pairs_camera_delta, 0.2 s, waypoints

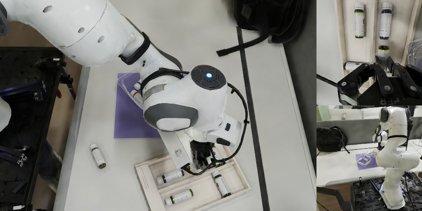R 113 159 864, 4 63 77, -36 -71 60, 23. Camera 878, 0 -53 -85

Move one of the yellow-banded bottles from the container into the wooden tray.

position x=+3 y=+6 z=+15 rotation rx=+0.8 ry=+0.4 rz=+0.0 grip=-23
